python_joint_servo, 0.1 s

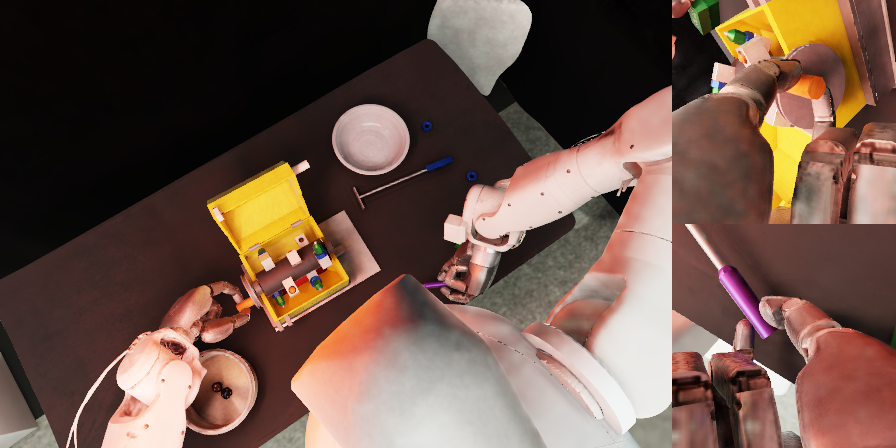R joints 116 -62 -77 114 106 -45 -30, 169 -229 34, 30 57 -77, 86 -51 -4, 12, tips -47 -83 193, -46 -102 194, -28 -77 96, -8 -81 89, 10 -88 81. L joints 58 -70 18 112 -70 18 -16, 371 125 131, -30 -57 -76, 93 0 -37, 16, tips -49 81 192, -48 104 192, -29 79 95, -10 81 92, 9 87 81. Camera 188 45 1038, 22 -17 -96, -61 -79 0
right.servo_j([2.033, -1.078, -1.351, 1.992, 1.849, -0.792, -0.525])
right.gripper.move(0.012)
right.move_thumb(-0.047, -0.083, 0.193)
right.move_index(-0.046, -0.102, 0.194)
right.move_middle(-0.028, -0.077, 0.096)
right.move_ring(-0.008, -0.081, 0.089)
right.move_little(0.010, -0.088, 0.081)
left.servo_j([1.008, -1.218, 0.322, 1.955, -1.230, 0.320, -0.276])
left.gripper.move(0.016)
left.move_thumb(-0.049, 0.081, 0.192)
left.move_index(-0.048, 0.104, 0.192)
left.move_middle(-0.029, 0.079, 0.095)
left.move_ring(-0.010, 0.081, 0.092)
left.move_little(0.009, 0.087, 0.081)

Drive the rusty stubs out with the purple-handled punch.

right.servo_j([2.040, -1.078, -1.356, 1.998, 1.851, -0.784, -0.519])
right.gripper.move(0.000)
left.gripper.move(0.000)
